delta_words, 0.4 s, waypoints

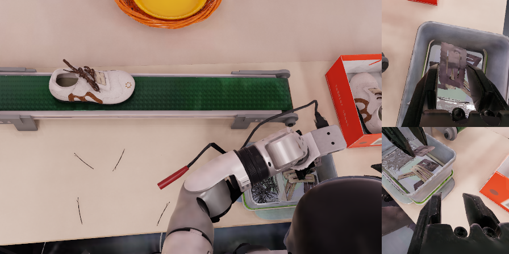R 469 748 251, -61 58 54, 68 2 74, 26. L 341 767 278, 57 81 15, 28 -2 -96, 30. Camera 852, 11 91 40, 99 -12 0

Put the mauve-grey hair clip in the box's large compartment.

R away 1 close 1 L left 1 down 38 away 3 tipaway 1 ccw 2 tipright 1 open 13
